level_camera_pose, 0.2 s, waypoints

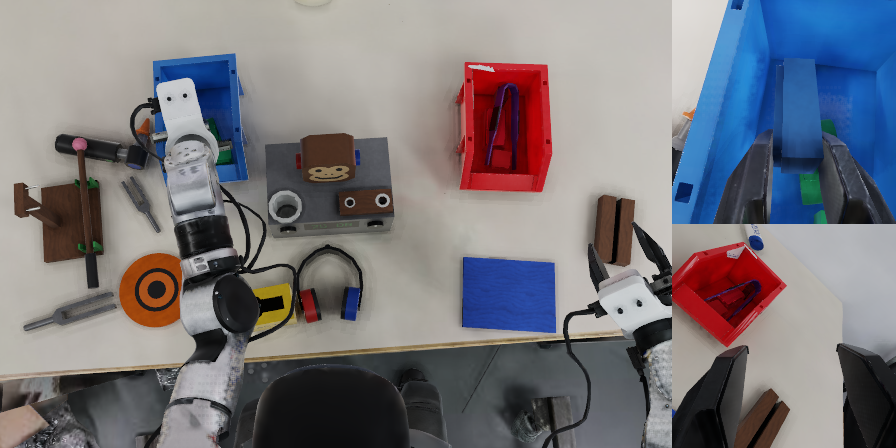R 325 739 175, -18 26 95, 73 -61 31, 48. L -208 861 380, -21 71 67, 97 5 24, 22. Camera 922, 0 97 26, 100 0 0
R581685294482526595573439531048 L448715345479571567597505524022

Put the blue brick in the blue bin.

R581685294482526595573439531049 L448716345478572566597506525034
